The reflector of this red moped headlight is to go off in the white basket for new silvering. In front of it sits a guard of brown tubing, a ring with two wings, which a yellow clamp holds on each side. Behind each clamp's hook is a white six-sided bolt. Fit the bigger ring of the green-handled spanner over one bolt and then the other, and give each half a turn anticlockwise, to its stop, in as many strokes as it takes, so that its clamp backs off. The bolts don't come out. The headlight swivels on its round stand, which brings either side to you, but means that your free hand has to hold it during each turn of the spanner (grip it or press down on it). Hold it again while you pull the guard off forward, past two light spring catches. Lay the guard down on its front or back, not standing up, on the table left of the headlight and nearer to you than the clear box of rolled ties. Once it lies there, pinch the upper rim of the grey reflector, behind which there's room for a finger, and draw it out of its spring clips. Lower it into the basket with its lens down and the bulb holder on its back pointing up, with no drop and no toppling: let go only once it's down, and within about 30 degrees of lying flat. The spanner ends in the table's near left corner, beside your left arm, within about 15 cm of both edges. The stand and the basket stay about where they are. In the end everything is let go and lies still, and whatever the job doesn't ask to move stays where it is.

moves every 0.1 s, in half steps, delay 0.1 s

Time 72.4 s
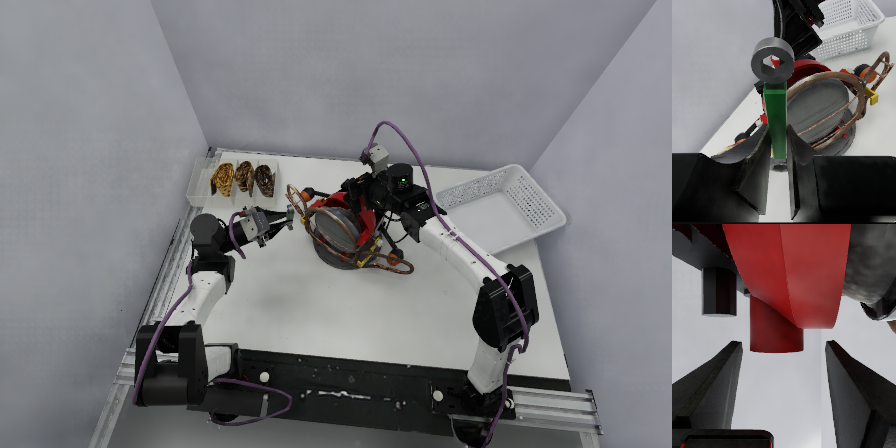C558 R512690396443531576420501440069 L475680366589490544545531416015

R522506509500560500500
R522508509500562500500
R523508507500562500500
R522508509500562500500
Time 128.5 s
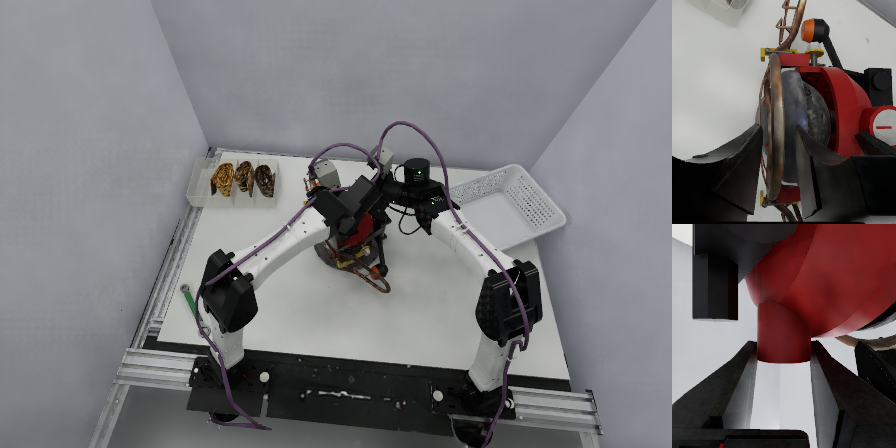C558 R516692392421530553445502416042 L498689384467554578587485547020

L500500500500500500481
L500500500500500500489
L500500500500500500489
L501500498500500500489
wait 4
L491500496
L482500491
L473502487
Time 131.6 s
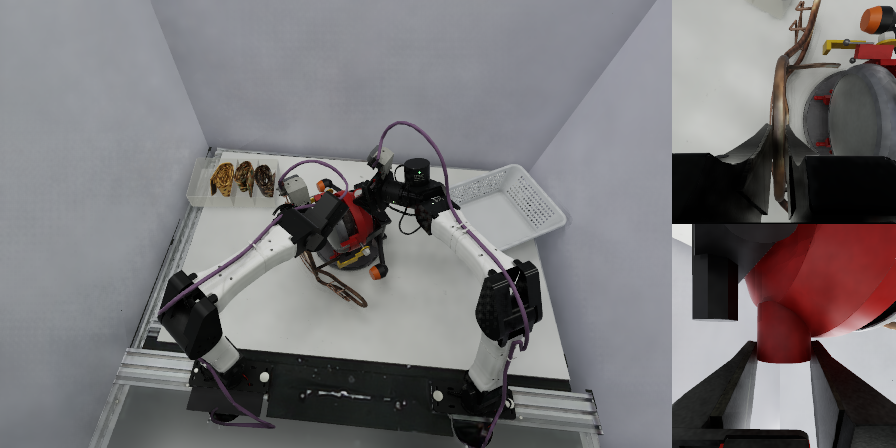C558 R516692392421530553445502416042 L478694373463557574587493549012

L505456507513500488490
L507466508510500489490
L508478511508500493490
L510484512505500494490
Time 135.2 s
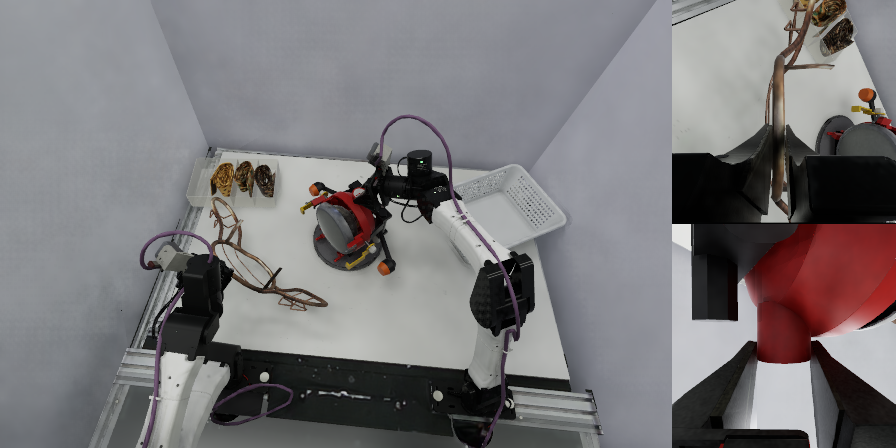C558 R515692393411530536463501407042 L431693343465546582554438558012

R496500500502480496490 L504548509526516475490
R496500498502488496490 L521546520530522479490
R498500499501492498490 L537524530530528484490
R498500499501494498528 L540530531529528483490
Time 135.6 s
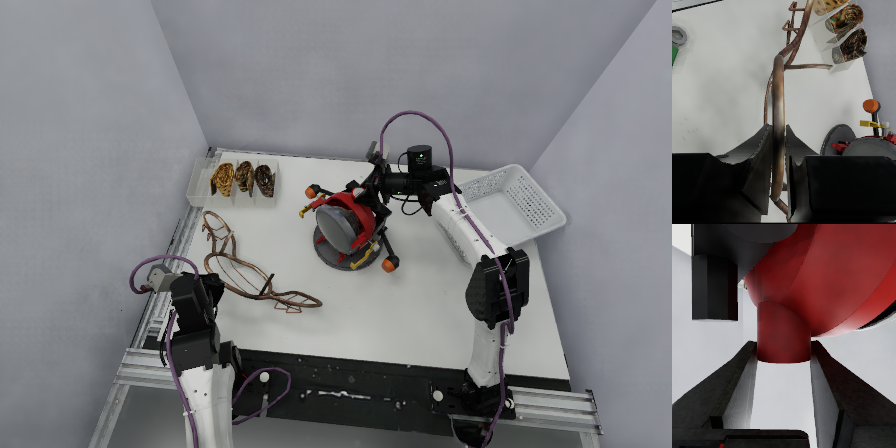C558 R515692393409530530469501405042 L425704340463543582545431556012

R498500499501496498528 L538542530524526483490
R498500499502496496524 L533552528519522489490
R505502521510506494500 L532562521508520493490
R507474526510512494500 L530568515491520504490
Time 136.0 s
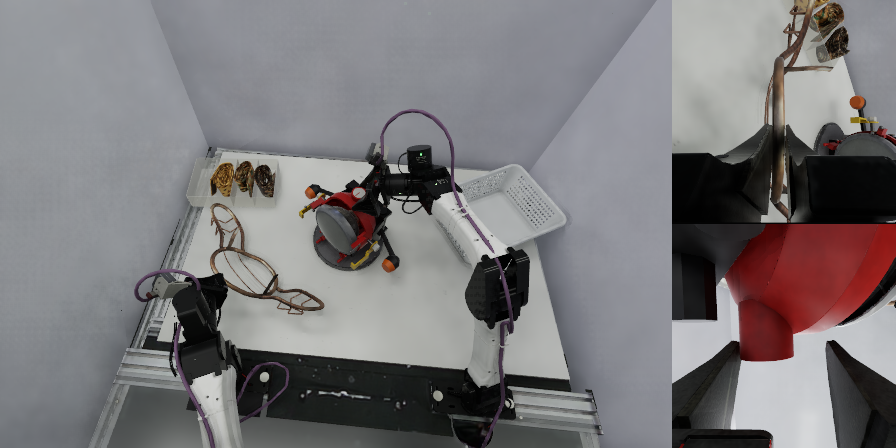C558 R514692389407530523475498403069 L426708342467534588545424547012

R508446524508518493500 L529582510478518513490
R500436518505532489495 L525598504466514523490
R495442511501544485495 L519618498454510529490
R478468487496556480489 L512636490445508533490
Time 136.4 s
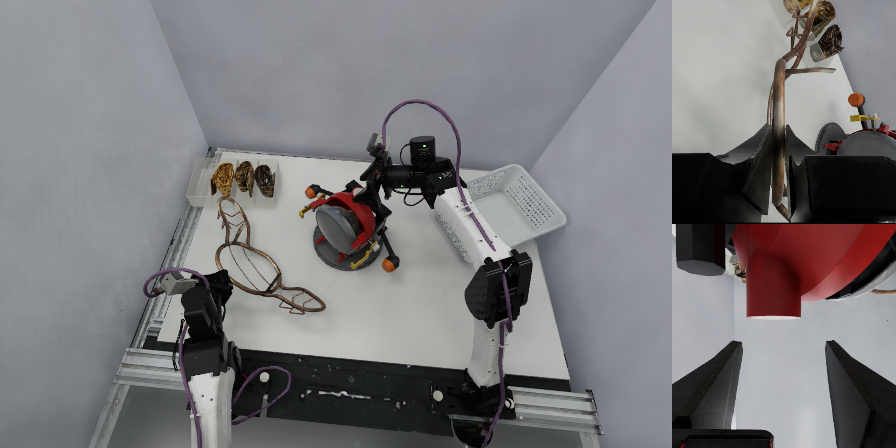C558 R514685391409531528470500405065 L429709346468530590553427543012

R466462465497564479492 L504654482439504537490
R483452476505554485488 L501650471440506530490
R494454468508560488493 L502656465439506532490
R504470469507566490495 L504646464441510533490
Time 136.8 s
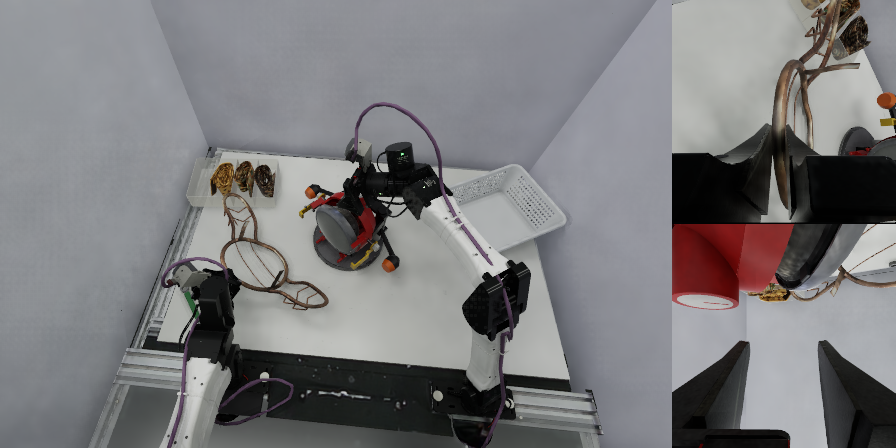C558 R503680381417539539458500409052 L429718348460537584558440555012

R514490485504562491500 L509622469450512529490
R509498487508556493490 L509616469450512529490
R513500496511550496490 L507604468455512527490
R521512495511548496493 L508598470458514526490
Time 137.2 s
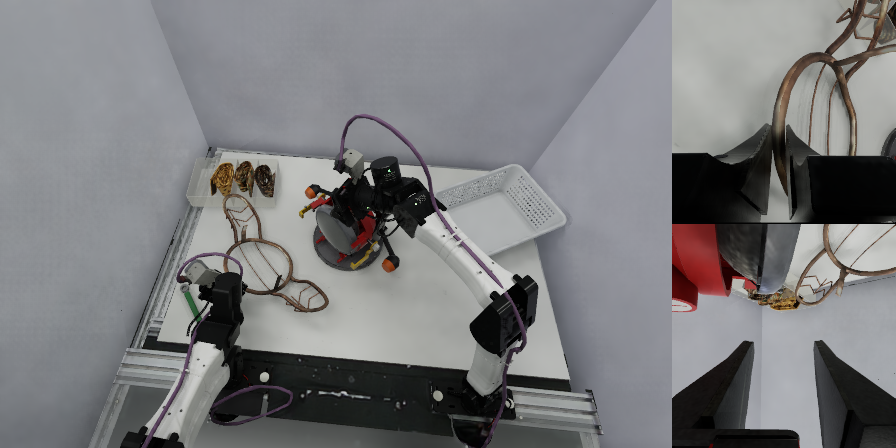C558 R501684374428547551442501418043 L430727349455544578563454562013

R523498507514542498500 L507590468462512521490
R518488518517534502500 L505572467472512515490
R513482527520528505500 L505556467478512509490
R515486532519524507500 L505552467479514507490
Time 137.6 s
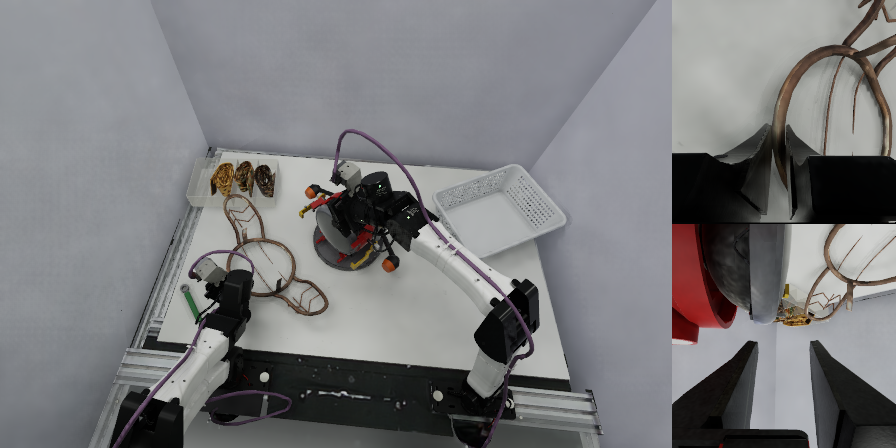C558 R501690372435550557435502424043 L431732349453547574566463566013

R514488530517522506500 L505552467477514506490
R512484526519518507500 L505552467477512506490
R511484528519518507500 L504550469477512506490
R512488526517518506500 L504546469476512508490
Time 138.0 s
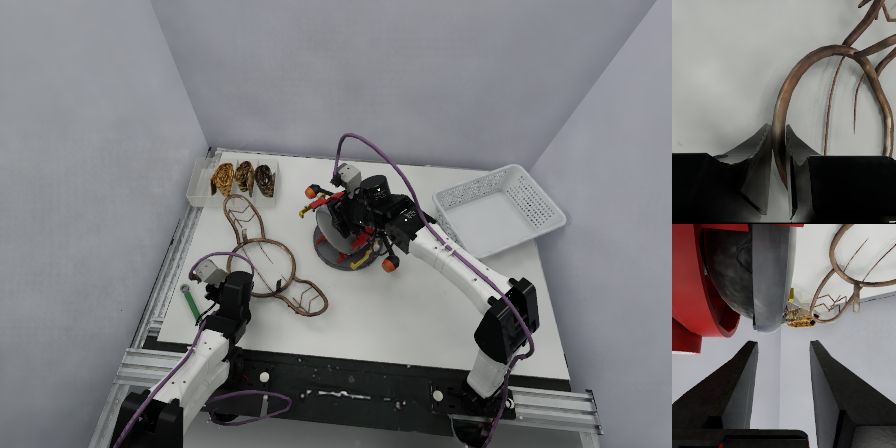C558 R501693373436550558434502425043 L430733349453547575566462565013

R512484526517518506500 L503540472479512507490
R512478526517518506500 L503530477481510506490
R513478524515518505500 L503524481484508505490
R513478522515518505500 L501516485489504504490
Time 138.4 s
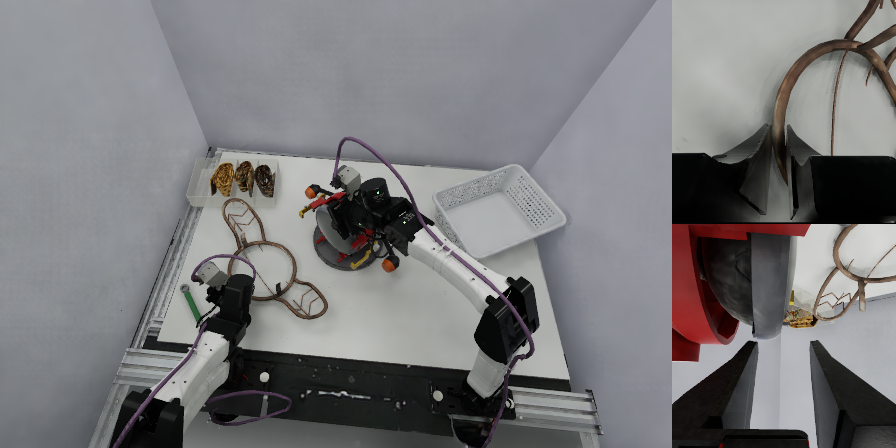C558 R501694373435549559434502425043 L431737347455550574569468565014

R513478522513518504500 L500508491494502504490
R513478522514518503500 L498504495
R514478521514518503500
R514478521514516503500 L496498503
